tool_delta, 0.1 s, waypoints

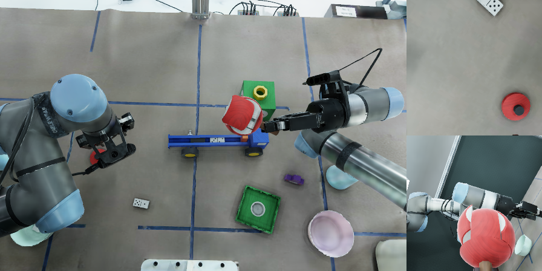R 148 533 218, -97 -9 -24, -18 90 40, 16. L -241 685 246, -13 98 13, -86 -5 -51, 60. Camera 807, 1 94 35, 100 -1 0

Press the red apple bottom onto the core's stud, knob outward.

R500500500499500499484 L497570535502504476499
